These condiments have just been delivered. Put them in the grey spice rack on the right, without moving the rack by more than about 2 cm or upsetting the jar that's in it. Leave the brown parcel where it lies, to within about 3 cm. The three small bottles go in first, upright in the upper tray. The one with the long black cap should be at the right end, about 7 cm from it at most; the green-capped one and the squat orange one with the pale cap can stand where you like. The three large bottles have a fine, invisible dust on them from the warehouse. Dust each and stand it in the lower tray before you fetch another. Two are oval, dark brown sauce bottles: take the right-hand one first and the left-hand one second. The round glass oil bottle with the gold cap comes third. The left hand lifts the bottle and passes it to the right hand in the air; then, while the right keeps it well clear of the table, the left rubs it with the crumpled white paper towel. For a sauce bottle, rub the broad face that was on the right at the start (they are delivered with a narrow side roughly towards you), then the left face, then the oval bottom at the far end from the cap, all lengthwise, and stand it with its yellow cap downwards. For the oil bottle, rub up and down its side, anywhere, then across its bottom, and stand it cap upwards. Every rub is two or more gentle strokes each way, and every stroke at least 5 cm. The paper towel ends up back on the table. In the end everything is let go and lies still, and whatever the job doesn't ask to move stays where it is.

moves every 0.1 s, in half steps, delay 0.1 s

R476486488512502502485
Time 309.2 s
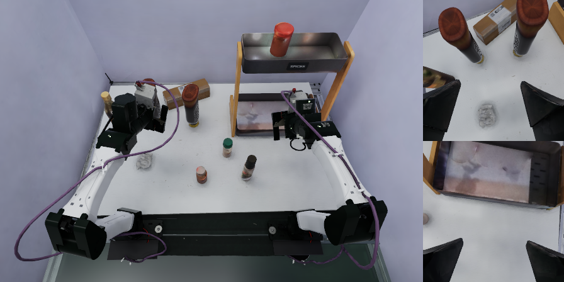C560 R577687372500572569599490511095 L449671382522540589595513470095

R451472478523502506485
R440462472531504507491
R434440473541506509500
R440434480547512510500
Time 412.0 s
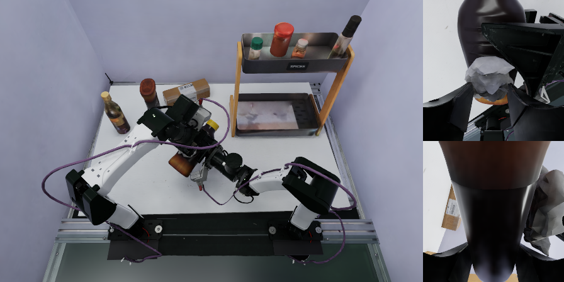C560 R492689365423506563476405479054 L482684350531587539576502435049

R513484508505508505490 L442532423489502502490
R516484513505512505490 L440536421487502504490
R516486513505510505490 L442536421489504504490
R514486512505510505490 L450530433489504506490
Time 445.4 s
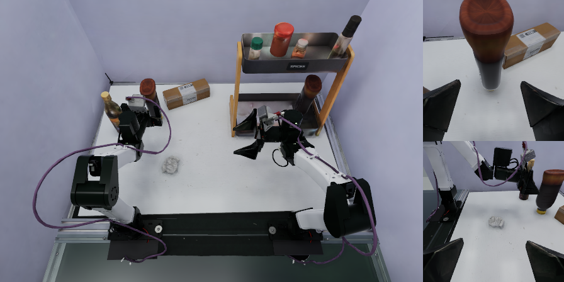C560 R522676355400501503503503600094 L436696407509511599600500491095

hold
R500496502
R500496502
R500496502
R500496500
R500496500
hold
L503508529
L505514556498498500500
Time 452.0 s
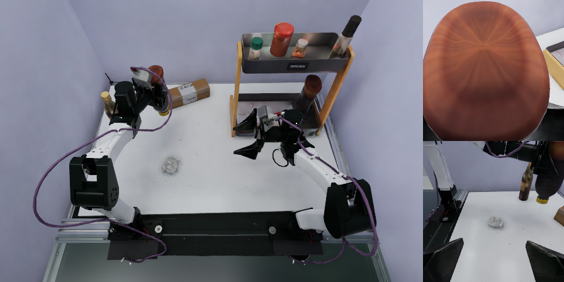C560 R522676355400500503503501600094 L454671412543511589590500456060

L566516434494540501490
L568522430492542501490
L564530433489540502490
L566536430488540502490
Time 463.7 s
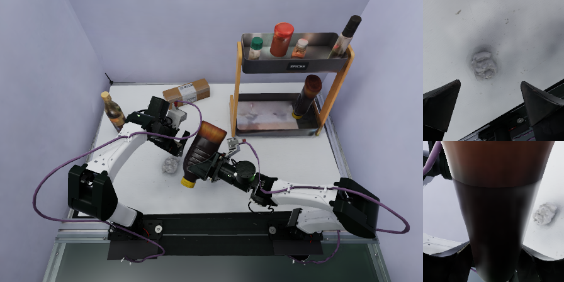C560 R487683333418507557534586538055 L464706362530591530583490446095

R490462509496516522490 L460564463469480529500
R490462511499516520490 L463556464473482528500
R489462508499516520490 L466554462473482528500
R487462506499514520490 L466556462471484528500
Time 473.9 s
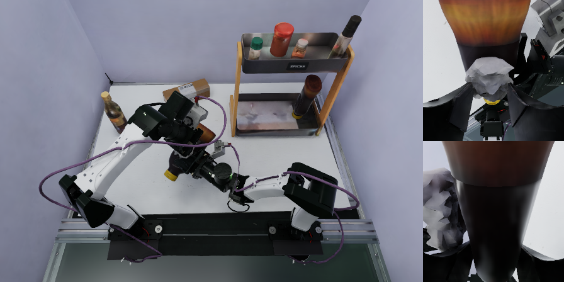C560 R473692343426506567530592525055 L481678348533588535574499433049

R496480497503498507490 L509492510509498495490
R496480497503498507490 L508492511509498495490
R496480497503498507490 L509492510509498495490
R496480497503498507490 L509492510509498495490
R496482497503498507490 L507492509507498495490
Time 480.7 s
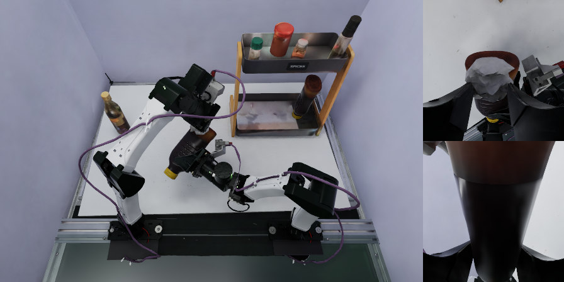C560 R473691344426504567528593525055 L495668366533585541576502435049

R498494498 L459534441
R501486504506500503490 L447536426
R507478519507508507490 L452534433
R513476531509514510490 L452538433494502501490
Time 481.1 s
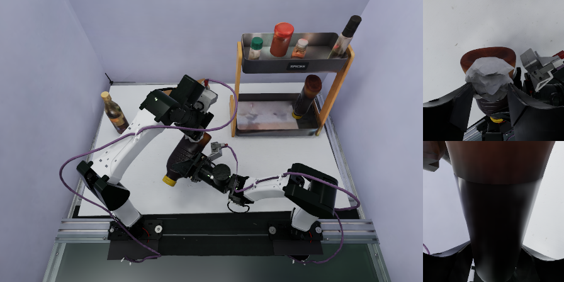C560 R471693339421508561529592526055 L488672358534584542576502435049

R513474531506516511490 L452540433491502503490
R512472528506514511490 L459534443491502503490
R510470526506512513490 L462500447489502504490
R507472519504510513490 L471460457491502505490
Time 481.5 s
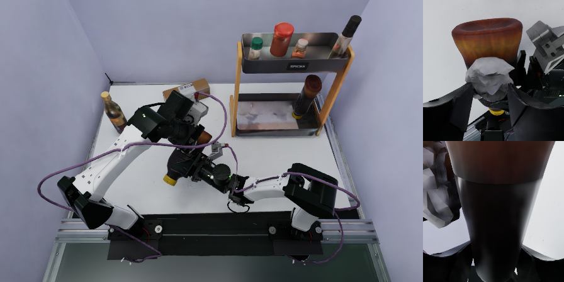C560 R472693341423507564530591527055 L482676351535583543576502435049

R523474532512506504490 L470440463491502503490
R539482545518500491490 L469426467494502501490
R550496555519498481490 L472434473496502499490
R557508558523496473490 L470452471494502501490
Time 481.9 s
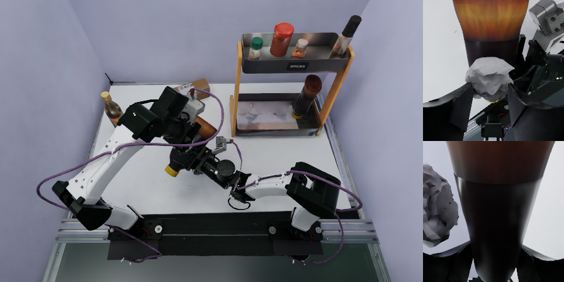C560 R478685350428497569529589534055 L481666349537582544576501435049

R553528547520490465490 L466462470493502503490
R541546533517484460490 L466464470494502501490
R541556531515482456490 L467464468
R541560531514482454490 L467464468498502500490
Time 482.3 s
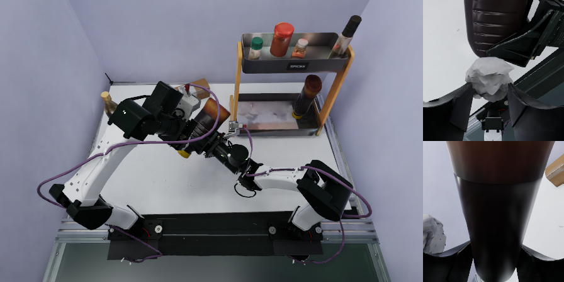C560 R488680362431492572539580546055 L478661347537582544576501435049

R540558529513482456490 L465466466
R521552510534484439490 L462462459500504498490
R500546490556484420490 L457456454503502496490
R484540475576486405490 L454454450505502495490
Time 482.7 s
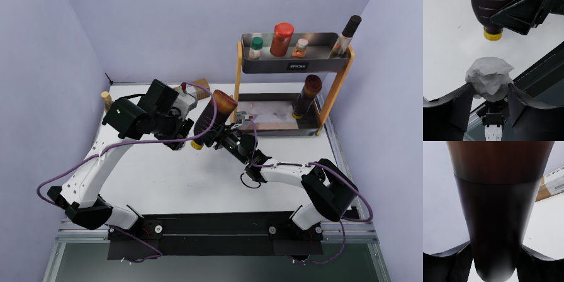C560 R497683370431496573557559557055 L475659345536582544576501436049

R477532470588486397490 L452454447505502493490
R479526478595488394490 L456460450505504495490
R487524490599494393490 L459466451503504496490
R494522499600500395490 L467474456
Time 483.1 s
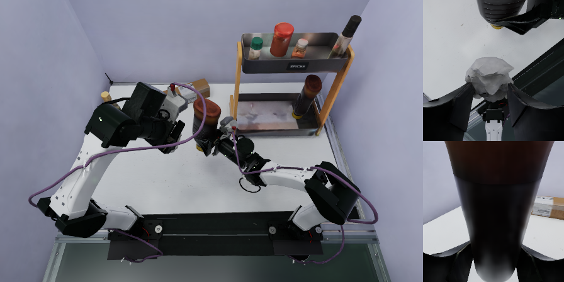C560 R494684366426497567567505574055 L471655341538579547577501436049

R496522501600502395490 L470480459
R494522499600502395490 L477486466
R492526499600500395490 L482492473496504501490
R492530499600500397490 L495508483493504503490
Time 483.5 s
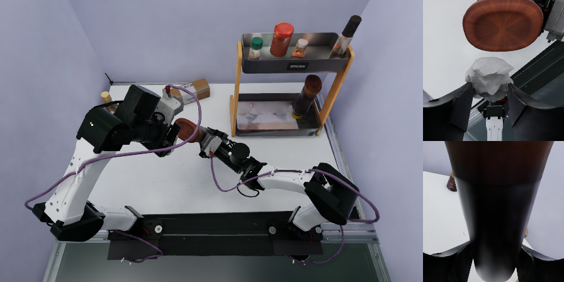C560 R495682366426497567550431552055 L469653339539579548577501436049

R490542498598500397490 L505524493489504506490
R490554496597502394490 L517544505487504508490
R491562492597502392490 L530556517484504510490
R491562490578500407490 L540564527486504510490
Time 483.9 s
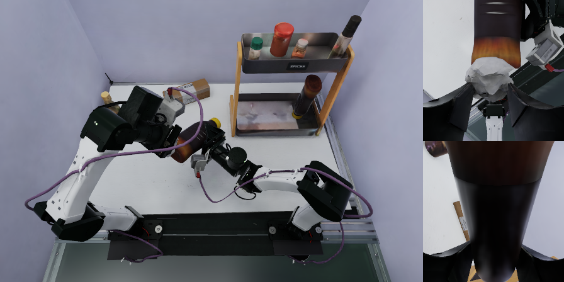C560 R495680368426495567510401504055 L469659340536583543576501435049

R489558490561498425490 L547564532489502508490
R487550490532496453490 L547564534491502507490
R487546490512496474490 L543560535491500507490
R489550490498494486490 L530538525
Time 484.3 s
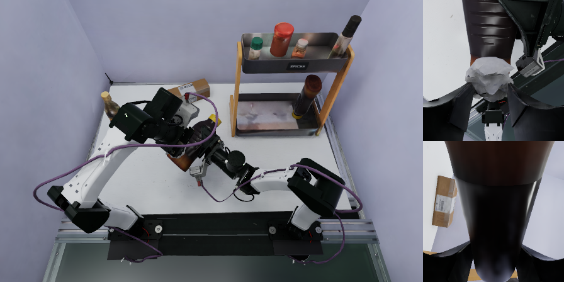C560 R494680367426496568481405474055 L477671345532587536575500434049

R489558492489494492490 L527536521
R489564492485494493490 L522532516498500502490
R489568492483494493490 L518532513
R489566492481494493490 L516532511
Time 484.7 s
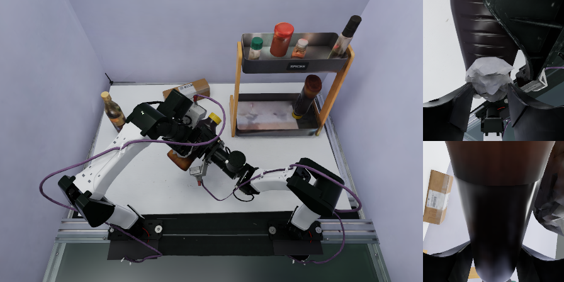C560 R494680367427496568479407471055 L480677348531588535575500434049

R491552492483494495490 L513530508
R491526492488494500490 L508526503
R495508495493496503490 L506518503
R496502497 L506514503
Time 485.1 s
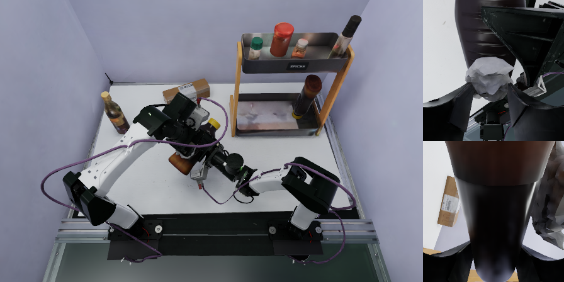C560 R494687367426502567477405478055 L482682350531589534575500434049

R496502497 L504512501
R496500497 L504512501
R496496497 L504514501
R496490497 L504508501
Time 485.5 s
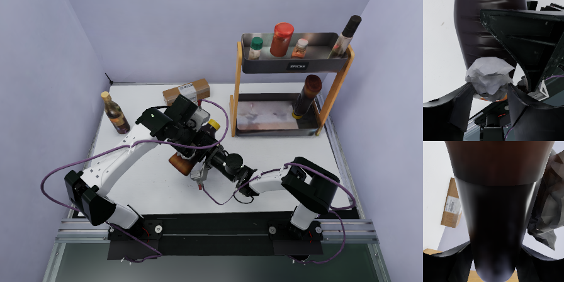C560 R494688367426504567476405479055 L482684350531589534575499434049

R496486497 L504502501
R496482497503498505490
R496480497505498505490 L504498501
R496482497503498505490 L504498501
R496482497503498505490 L504498501
R496482497503498505490
R498482500503498505490
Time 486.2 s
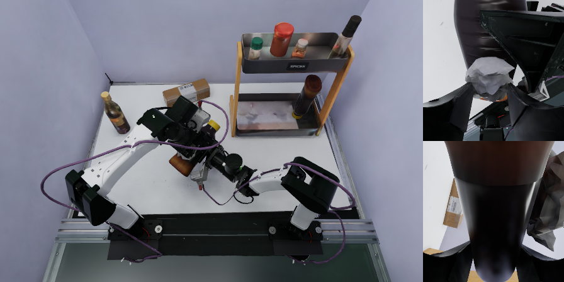C560 R494689367426505567475405480055 L482685350530589534575500434049

R498482500503498505490
R498482500503498505490
R498482500503498505490
R498482500503498505490
R498482500503500505490
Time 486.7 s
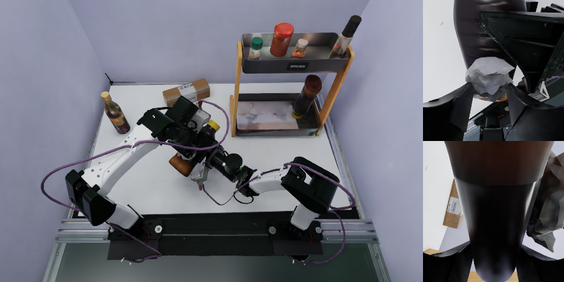C560 R494689367426506567475405480055 L482685350530589534575500434049

R500482500503500505490
R500482500503500505490
R500482500503500505490
R500482500503500505490 L485504483
R500482500503500505490 L467508464
R500482500503500505490 L449518443
R502480502505502507490 L433522426
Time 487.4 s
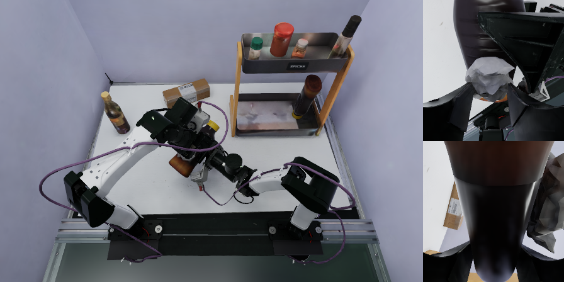C560 R493690366424507565475405480055 L481686348532587536575500434049

R507478505505506507490 L437524429495500505490
R511480510505508507490 L435528428493500507490
R511484510505508505490 L433532426490500509490
R509488510503506505490 L438534433490500511490
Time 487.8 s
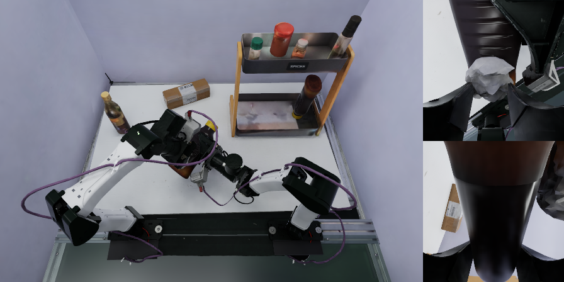C560 R492689365423505564476405479055 L475688341534586539575500434049

R509488510503506505490 L445528442490500511490
R507490509503506505490 L479516480488500510490
R505492507501504504490 L505506509488500510490
R503494505 L525496533488500510490
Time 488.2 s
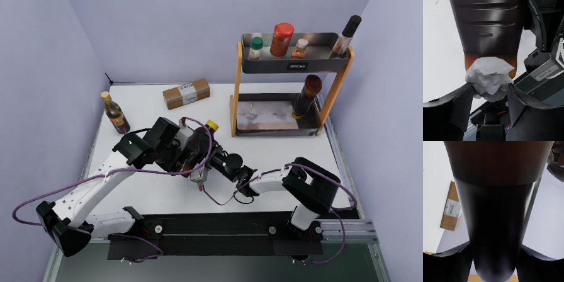C560 R493688366424504565476405478055 L472689338534586538575500434049

R500494502 L539484549490500509490
R493494495501496504490 L541480547
R484492487501492504490 L544476552
R482492485501490504490 L546474552
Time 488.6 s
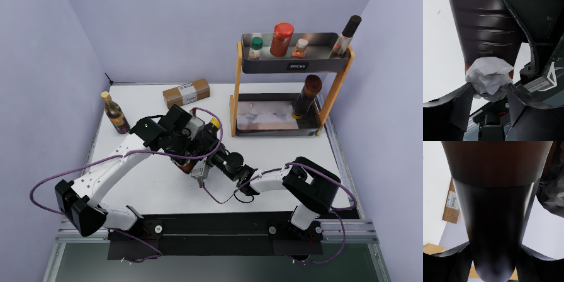C560 R496688368428505570474406480055 L479687347530589535575500434049

R482492485501490504490 L536480540
R484492487501490504490 L522486524
R486490488501492504490 L507494507
R487490490503492505490 L483504481
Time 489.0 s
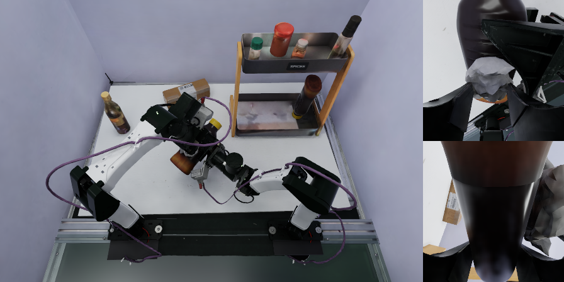C560 R495689368427505569474405480055 L485684353530589535575500434049

R491490494503496505490 L462514457
R496488499503498505490 L442524436
R502484502505502507490 L428528419
R514480514505508507490 L428530419495500505490
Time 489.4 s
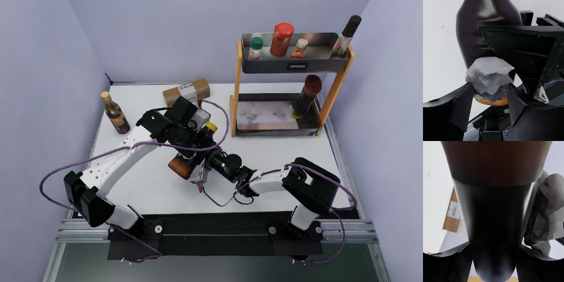C560 R491690364421507561475405479055 L481685348533587537575500434049

R521480522505512507490 L426536419493500507490
R523482522505514507490 L424538419492500509490
R521484520505512507490 L435534428490500509490
R519484517505512507490 L445530442490500511490
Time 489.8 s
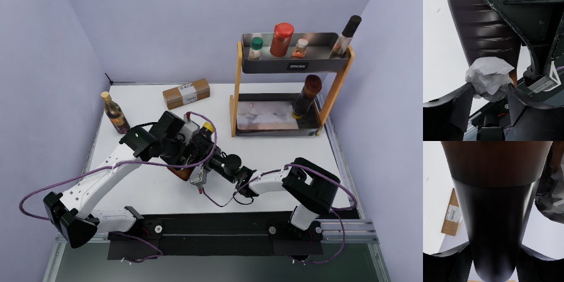C560 R491689364422506562476405479054 L473688339534586538575500434049

R516486513505508507490 L457524456490500511490
R509490506503506505490 L482516485488500510490
R502494500 L505506509488500510490
R499496496 L523494532488502510490
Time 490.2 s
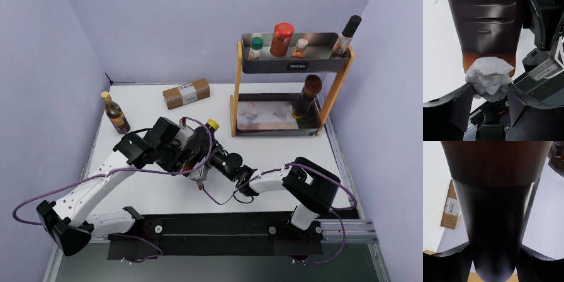C560 R493688367425504566476405479054 L472689338533586538575500434049

R493496493 L539486549490502509490
R490496488502492502490 L541482547495502503490
R481494481502488502490 L544476552
R481492481503488505490 L546474554
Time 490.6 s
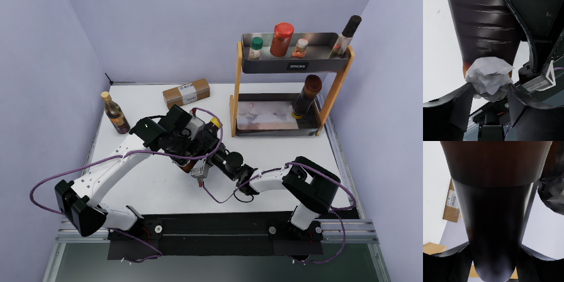C560 R496688369429505570474405481054 L479687347530589535576500435049

R481492481503488505490 L538478543
R485490483503490505490 L522486526
R488490488503492505490 L507494509
R493486491503494505490 L481504479
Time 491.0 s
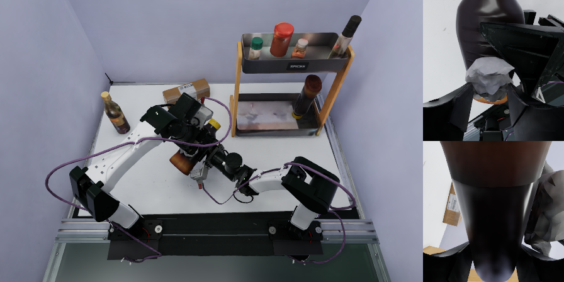C560 R494689367426505567475405480054 L485684353530588536576500435049

R499486496503498505490 L462514457
R502486498503500505490 L442524434
R508482503505502507490 L428528419
R518478513505508509490 L426530419495500507490
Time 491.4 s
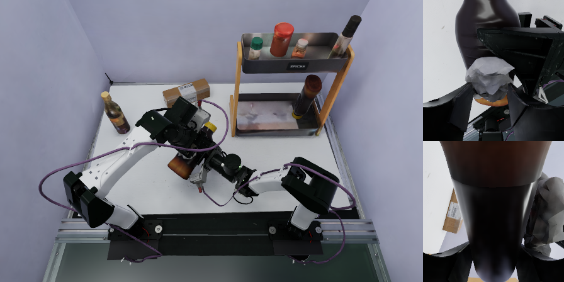C560 R490690364421507561475405479054 L481685348533587538575500434049

R525478520505512509490 L424534419492500509490
R523480518505512507490 L424536419492500509490
R521482518505512507490 L434532430490500509490
R522482516505512507490 L447526443490500509490
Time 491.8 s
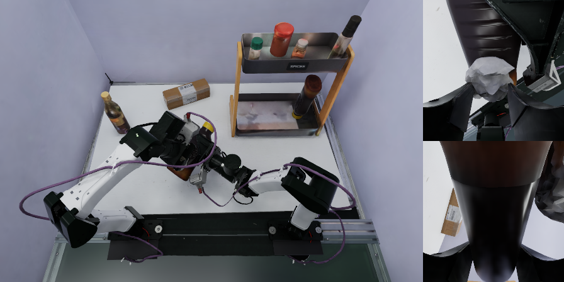C560 R491689364422506562476405479054 L474688340533586538575500434049

R516484511505508507490 L460520459490500509490
R508490503504504503490 L484514485490500511490
R502492498 L503504509490500511490
R499494496 L523494532490500509490
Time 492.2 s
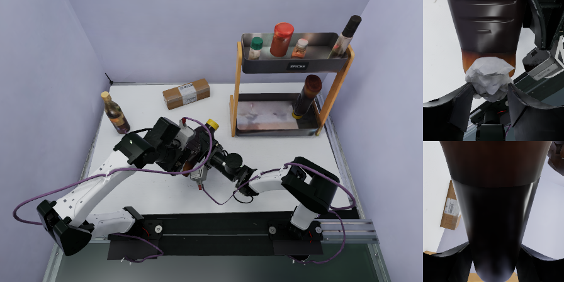C560 R493688367425504566477405479054 L472689338533587538575500434049

R495494493 L539484549493502507490
R490492488502494502490 L537480545
R483492483502490502490 L541474547
R483490483501490504490 L542472550
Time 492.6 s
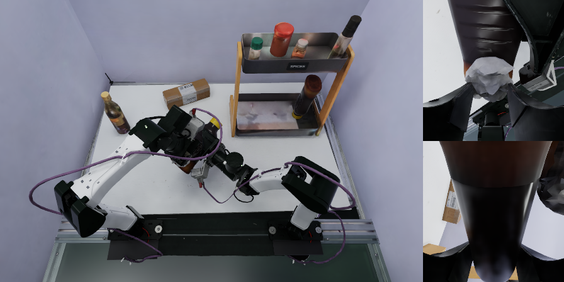C560 R496688369428504570475405480054 L479687346530589535576500435049

R483490483501490504490 L532478538
R488490488501492504490 L510462512
R489490490501492504490 L486444486
R491488492501494504490 L481420468500502500490
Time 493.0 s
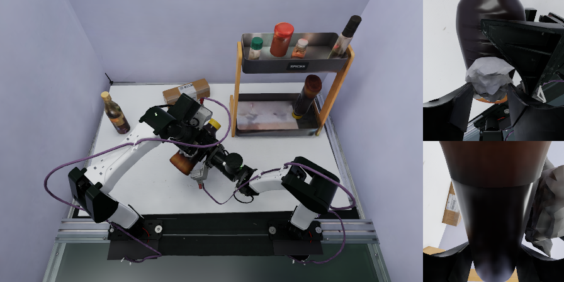C560 R494688367426504567476405479054 L485683353531588536576500435049

R504494503 L475410453502504498490
R515504517500510498490 L472438449
R520510524489512504490 L467438442498504500490
R520512524478510513490 L463428439500502498490
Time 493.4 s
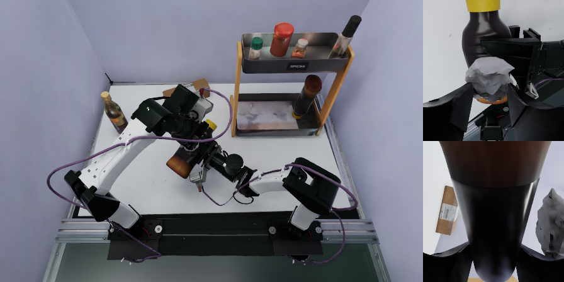C560 R491686364422501562481404477054 L486671351535585539574500433049

R519512521475510516490 L465424442503502496490
R517510521452508535490 L465412440507504493490
R514512516431506551490 L464410437507504493490
R512512516433506548490 L465428443505502495490
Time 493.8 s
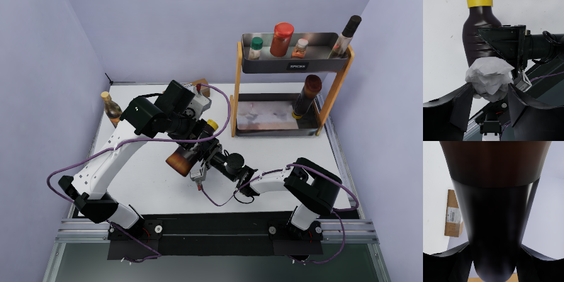C560 R492686365422500563492401490054 L486661348540582542573500432049

R508510515419506560490 L468430446505502495490
R503510517407506570490 L468434448505504495490
R501512516393504582490 L476440462505504495490
R502510514386504589490 L486450475507504495490
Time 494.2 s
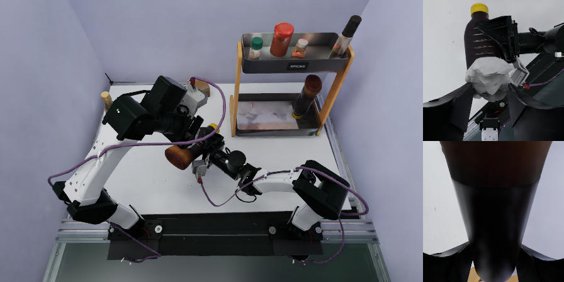C560 R494686365423500564527409532054 L485647343548574547571499429049

R500510512402502577490 L497478493502504502490
R497512508419502562490 L507494505497506506490
R495514505445500536490 L510506516495506507490
R493516503465500516490 L509512518494506509490
